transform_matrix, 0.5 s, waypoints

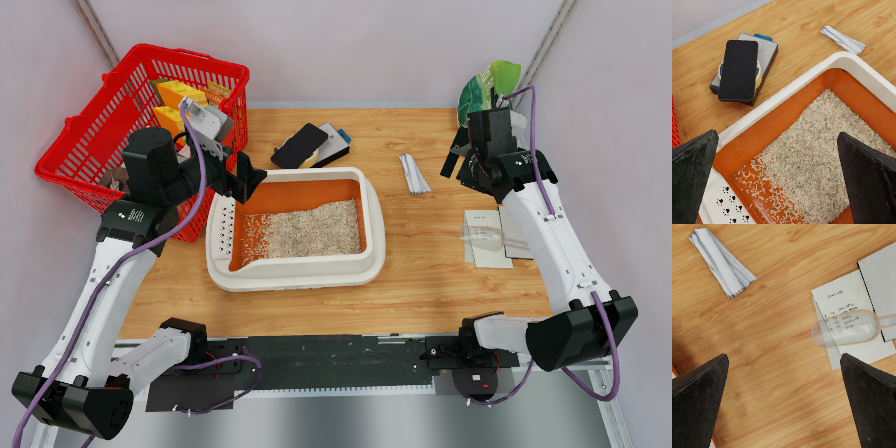R 311 -293 243, 65 -26 -71, -42 -91 -6, 88. L 293 167 325, 75 -61 -27, -63 -78 3, 88. Camera -182 22 934, 48 -3 -87, -3 -100 2
right matrix: 0.629 -0.420 0.654 0.311 -0.335 -0.906 -0.260 -0.293 0.702 -0.056 -0.710 0.243; gripper: 0.088
left matrix: 0.223 -0.627 0.746 0.293 -0.147 -0.778 -0.610 0.167 0.964 0.026 -0.266 0.325; gripper: 0.088

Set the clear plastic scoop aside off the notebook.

right matrix: 0.330 -0.896 0.296 0.294 -0.788 -0.434 -0.436 -0.345 0.520 -0.090 -0.850 0.178
